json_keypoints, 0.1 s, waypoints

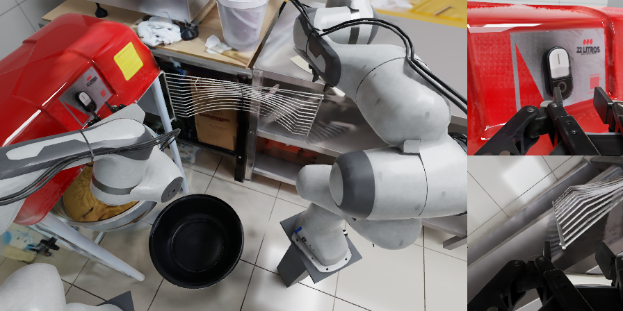R 337 -530 992, 6 -11 -99, 99 15 4, 50. L 438 144 1058, 95 31 -4, 31 -95 1, 38. Camera -186 27 1598, 51 -23 -83, -41 -91 0
{"right": {"points": [329.6, -516.3, 1110.9, 302.3, -534.8, 990.3, 371.8, -524.2, 993.4]}, "left": {"points": [324.0, 106.7, 1062.6, 447.0, 116.5, 1058.4, 428.7, 172.0, 1058.0]}}

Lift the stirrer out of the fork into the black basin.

{"right": {"points": [340.6, -542.2, 1113.9, 308.7, -542.6, 993.0, 378.6, -552.3, 995.2]}, "left": {"points": [285.6, 84.9, 1014.0, 409.9, 79.3, 996.7, 390.9, 151.1, 996.9]}}
